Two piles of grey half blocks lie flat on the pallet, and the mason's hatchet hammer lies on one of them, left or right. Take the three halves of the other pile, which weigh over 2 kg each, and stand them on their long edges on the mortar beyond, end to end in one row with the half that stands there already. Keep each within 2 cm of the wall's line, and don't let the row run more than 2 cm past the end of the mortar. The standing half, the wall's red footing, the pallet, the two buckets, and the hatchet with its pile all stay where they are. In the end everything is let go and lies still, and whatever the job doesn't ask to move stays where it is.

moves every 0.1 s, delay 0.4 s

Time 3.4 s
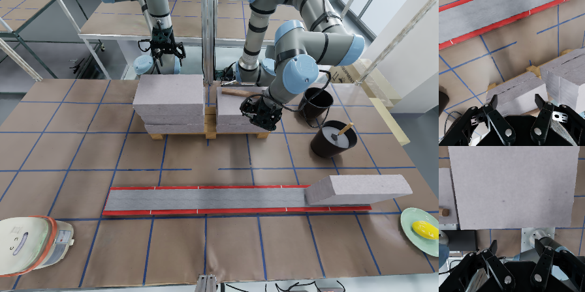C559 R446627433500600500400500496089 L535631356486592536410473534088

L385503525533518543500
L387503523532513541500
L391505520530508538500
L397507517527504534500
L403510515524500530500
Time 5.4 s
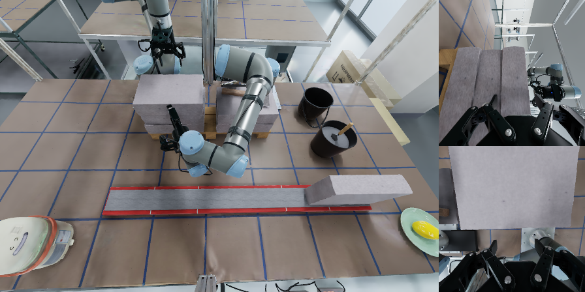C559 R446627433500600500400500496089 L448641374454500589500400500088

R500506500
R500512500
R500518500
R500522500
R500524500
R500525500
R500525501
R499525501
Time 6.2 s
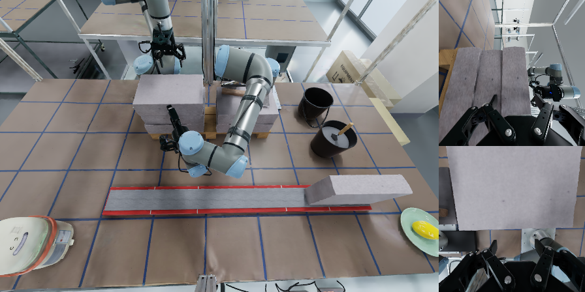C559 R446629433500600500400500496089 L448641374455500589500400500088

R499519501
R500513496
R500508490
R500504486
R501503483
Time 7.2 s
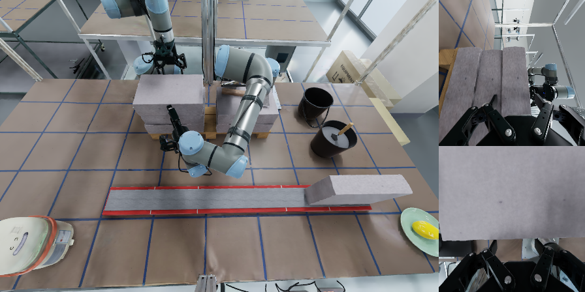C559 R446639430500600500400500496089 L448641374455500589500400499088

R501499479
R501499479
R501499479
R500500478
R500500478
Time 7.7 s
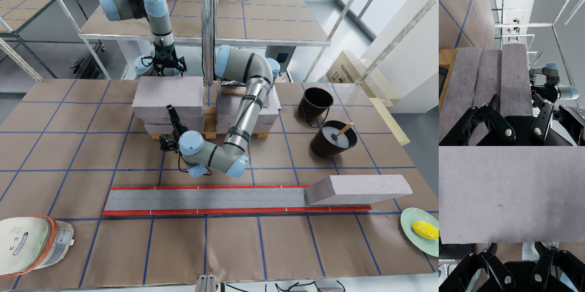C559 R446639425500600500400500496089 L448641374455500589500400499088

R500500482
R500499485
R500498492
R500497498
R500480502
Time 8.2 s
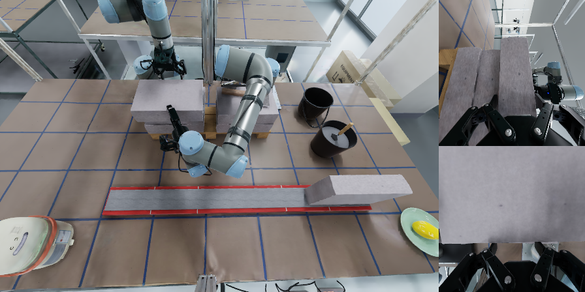C559 R446639419500600500400500496089 L448641374455500589500400499088

R500464505
R499452519
R498447533
R497445544
R496445552
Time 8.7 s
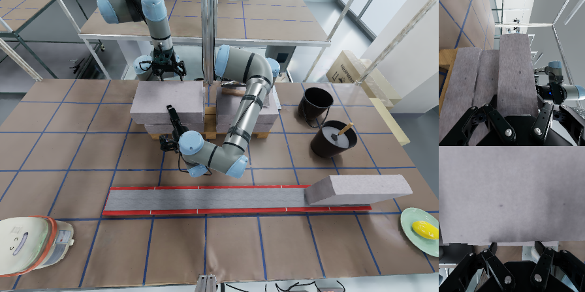C559 R446638417500600500400500496089 L448641374455500589500400499088

R496445556
R496445558
R496445559
R496445560
R496459546
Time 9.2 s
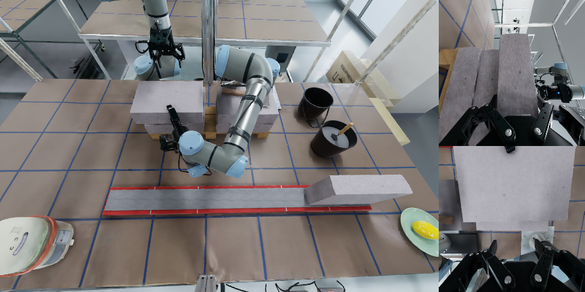C559 R446622426500600500400500496089 L448641374455500589500400499088

R497472531
R498484518
R499492509
R499496504
R499498502
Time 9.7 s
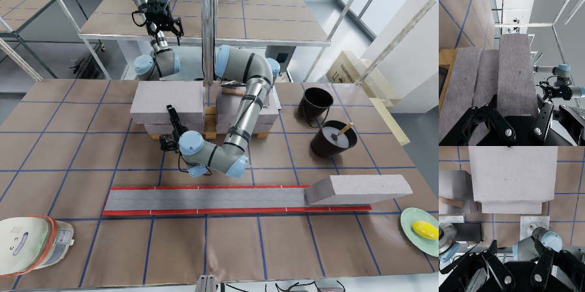C559 R446607443500600500400500496089 L448641374455500589500400500088

hold
hold
hold
hold
hold
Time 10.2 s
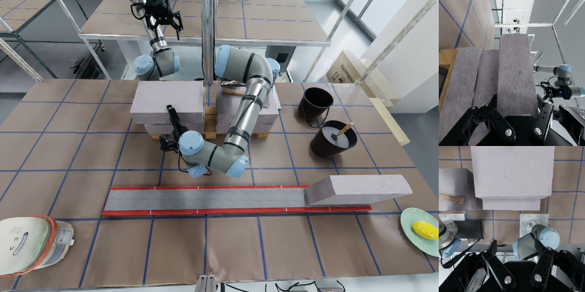C559 R445604447500600500400500496089 L448641374455500589500400500088

L500500500500500500462
L500500500500500500462
L500500500500500500462
hold
L500500500500500500473
L500499500500500500474
L500499500500500500474
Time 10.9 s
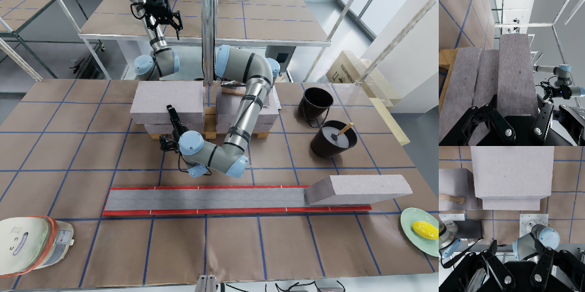C559 R445604447500600500400500496089 L448641374455500589500400500083

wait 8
L500494500496500500490
L500489500492500499490
L500478500483500499490
L500468501476500499490
L500462500471500499490
L500458500468500499490
L500458499466499498490
L500458499465499498490
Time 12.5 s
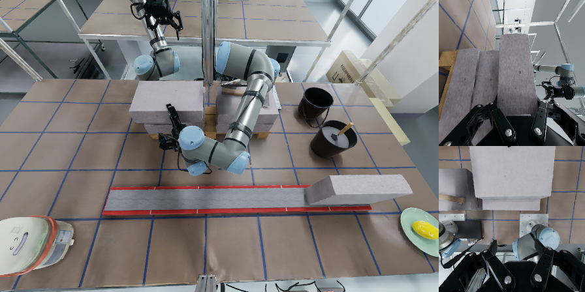C559 R445604447500600500400500496089 L448638374455505589500400506076

L499460499465499498490
L499461498465499498490
L499464498465500499490
L499466498464500499490
L499473503469500499490
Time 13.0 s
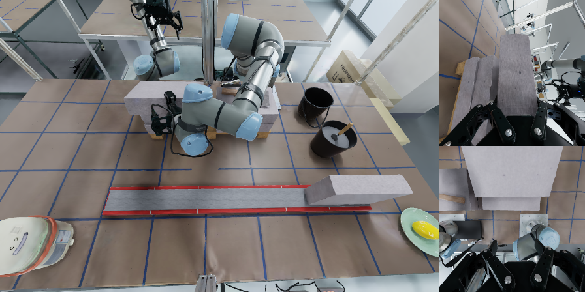C559 R445604447500600500400500496089 L448626374455535582498407538076

L499478509473500499490
L498483514477499499490
L498486517480499500490
L498489515485499500490
L498491516486500500490
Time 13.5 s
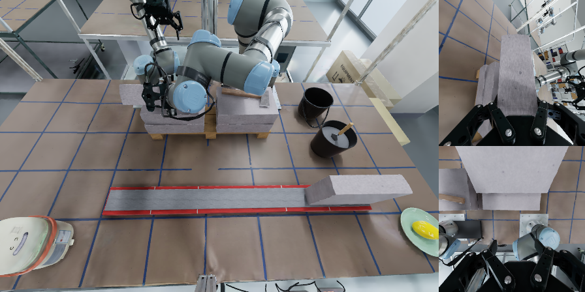C559 R445604447500600500400500496089 L448616374456562565497427568076

L498491517486500500490
L498491519485500500490
L498491521484500500490
L498493518486500500490
L497485525481500500490
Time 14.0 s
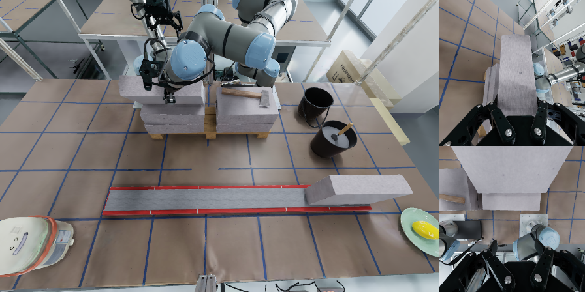C559 R445604447500600500400500496089 L448612379456574552496441581076

L497478531476500500490
L496470539471500499490
L496464544468500500490
L497467534467497499490
L497472523466493499490
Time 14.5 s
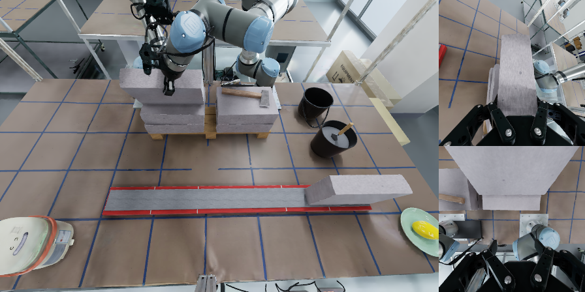C559 R445604447500600500400500496089 L448610385457581540496455589076

L500477508471485498490
L502480497477478498490
L504482490484473499490
L505482486490469500490
L506483485494467501490
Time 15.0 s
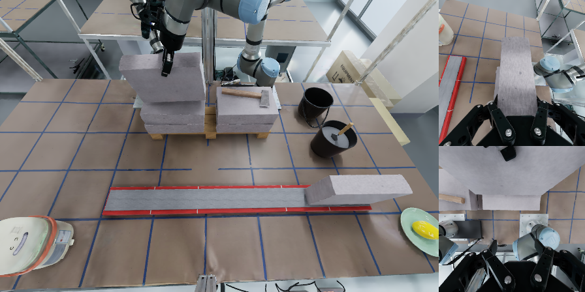C559 R445604447500600500400500496089 L447602395459590511494485599076

L506483484496466501490
L506483484498465501490
L506483484498465501490
L506481483498465502490
L506482483498465501490
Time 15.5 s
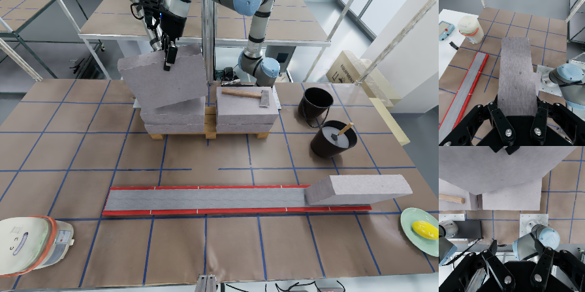C559 R445604447500600500400500496089 L449598393462591486467501594076

L506483483498465501490
L506483483499465501490
L506484483499465501490
L506484483499465501490
L507484483498465501490
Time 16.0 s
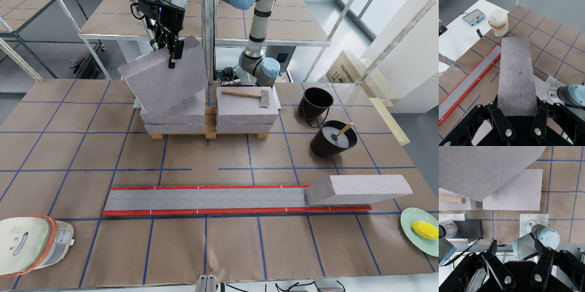C559 R445604447500600500400500496089 L451594389470591472435502576076

L507484484498464501490
L507484484498464501490
L507484484498464501490
L507484484498465501490
L507484484498465501490
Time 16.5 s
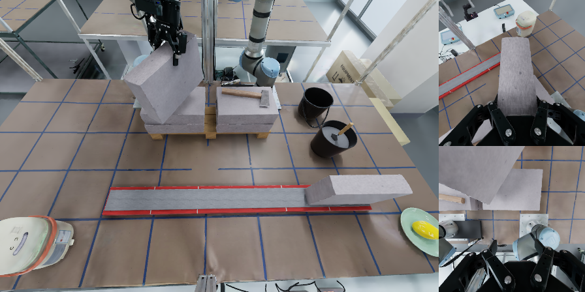C559 R445604447500600500400500496089 L454590384483591463412502548076

L507484484498471501490
L506484484499477501490
L504487487499485501490
L502490491499492501490
L501493493499496501490
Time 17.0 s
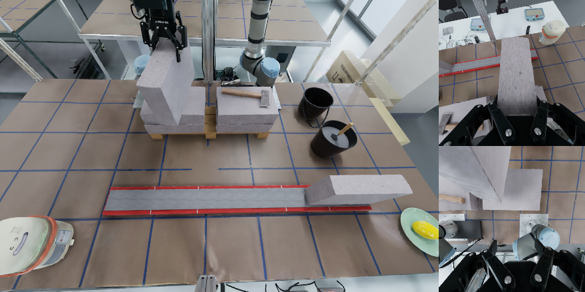C559 R445604447500600500400500496089 L457586380498591459401503512076

L500495495
L500496496
L499497497
L499497498
L499498498
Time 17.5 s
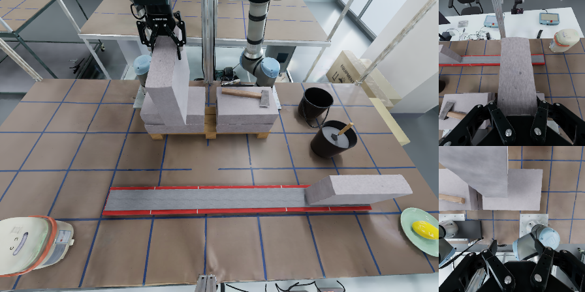C559 R445604447500600500400500496089 L458584377504591459400503497076

L499498499
hold
hold
hold
hold
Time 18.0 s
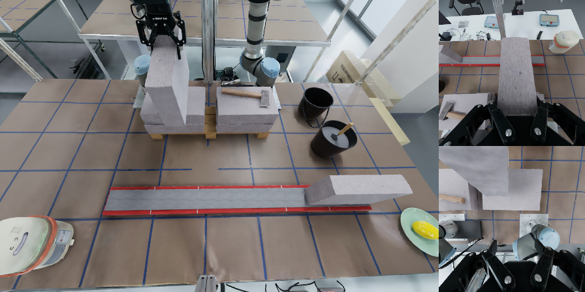C559 R445604447500600500400500496089 L458583376503591458400502496076

hold
L504505492500497500490
L514516468501488500490
L532533433501475500490
L558555393501461501490
L552548406501465501490
L579563382500455501490
L563550412500465501490
L594567390500454500490
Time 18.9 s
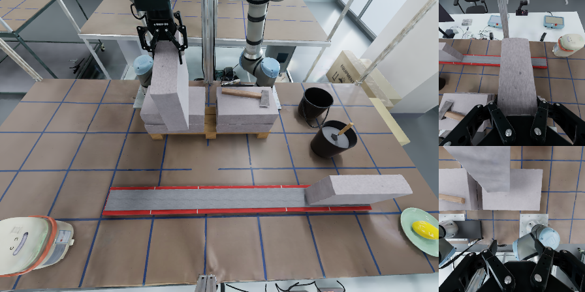C559 R445604447500600500400500496089 L461586369507591459401502487076

L576553416500464500490
L611571397499453500490
L590556422499464500490
L625572408498453499490
L599558432499464499490
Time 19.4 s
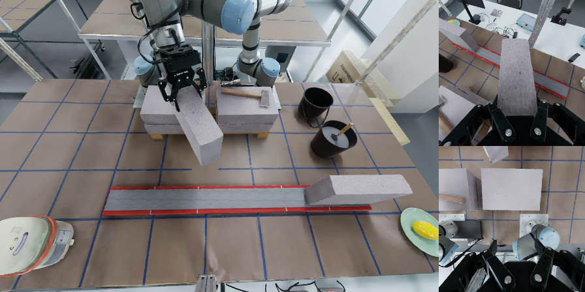C559 R445604447500600500400500496089 L481602337522591465415501448076

L631572426498454498490
L602556446499465499490
L627567445498458498490
L598551461499469498490
L613558463498465498490
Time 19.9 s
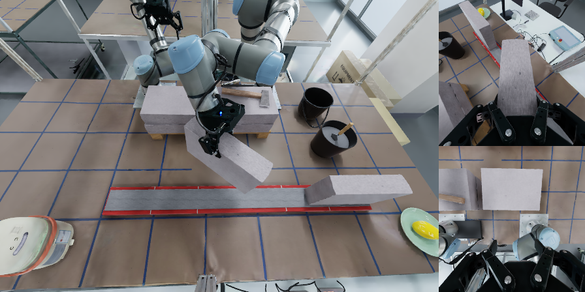C559 R445604447500600500400500496089 L511621310535591476445500417076

L613557469498466497490
L588545478499473498490
L573537485499478498490
L545524492500487499490
L527514496500492499490
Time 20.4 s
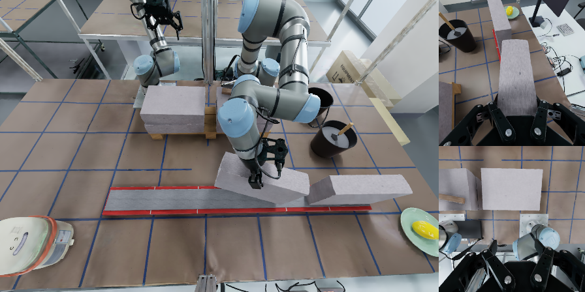C559 R445604447500600500400500496089 L544638294543590490480498402076

L515508499500496500490
L507504500
L504503500
L502502501
L501502501
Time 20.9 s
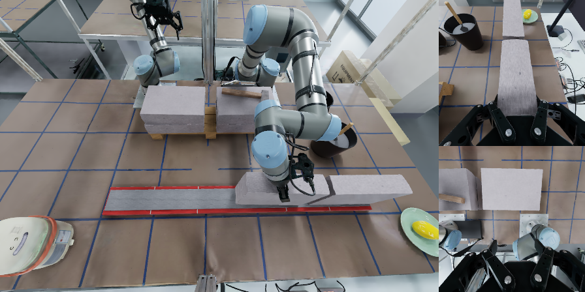C559 R445604447500600500400500496089 L564648289546589498501497400076

hold
hold
hold
hold
hold
